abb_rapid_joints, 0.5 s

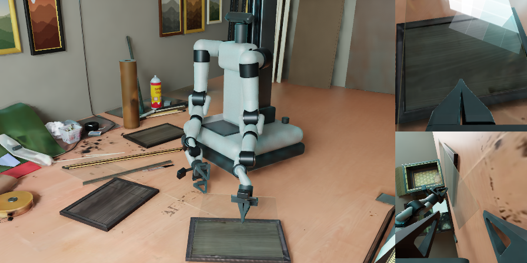R joints -2 -6 -42 -53 71 28 -14, 353 229 57, 23 90 -37, -10 -36 -93, 89. L joints 3 5 44 -80 4 43 -3, 391 528 46, 44 41 -80, 68 -73 0, 0. Camera 1256 1504 883, -52 -78 -34, -83 56 0
T_ROB_R: MoveAbsJ [-2.4,-5.8,-41.9,-52.8,70.7,27.8,-13.8], vmax, fine, tool0;
T_ROB_R: g_MoveTo 88.9;
T_ROB_L: MoveAbsJ [2.9,5.4,43.5,-79.9,3.8,42.8,-3.1], vmax, fine, tool0;
T_ROB_L: g_MoveTo 0.0;

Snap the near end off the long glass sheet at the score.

T_ROB_R: MoveAbsJ [-2.8,-6.5,-41.2,-51.2,69.5,28.1,-15.6], vmax, fine, tool0;
T_ROB_L: MoveAbsJ [2.8,5.5,43.4,-79.7,3.8,42.3,-3.1], vmax, fine, tool0;
